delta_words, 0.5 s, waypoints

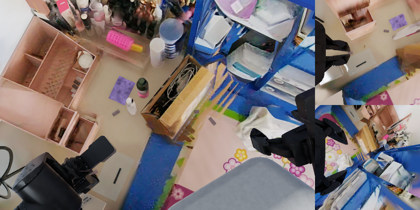R 257 903 172, -24 84 49, 91 2 41, 92. L -179 1124 65, 14 98 11, 63 0 -78, 8. Camera 1138, 0 97 22, 100 0 0

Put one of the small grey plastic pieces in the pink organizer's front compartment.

L right 22 up 114 away 106 tipaway 14 ccw 31 tipright 2 close 8
